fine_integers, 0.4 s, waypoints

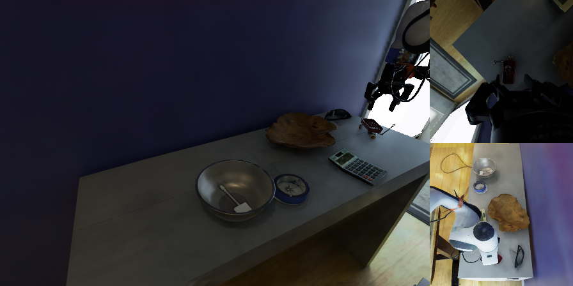R 461 -164 112, 0 -1 -100, 66 76 -1, 70. Camera 138 763 436, 74 -43 -53, -51 -86 -2
46122,-16391,11169,-10981,-29431,92,6991

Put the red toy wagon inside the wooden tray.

47336,-17078,10947,-10708,-29500,47,7016
